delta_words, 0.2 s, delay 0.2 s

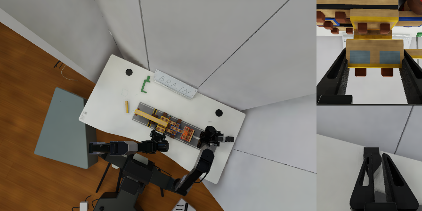R 495 1320 -108, 96 26 -12, -12 -1 -99, 18. L 19 1303 -35, 28 71 64, -92 1 40, 63. Camera 1430, 0 99 11, 100 0 0

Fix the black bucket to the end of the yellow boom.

R away 1 tipaway 0 close 1 L right 1 down 9 away 5 tipaway 0 close 41
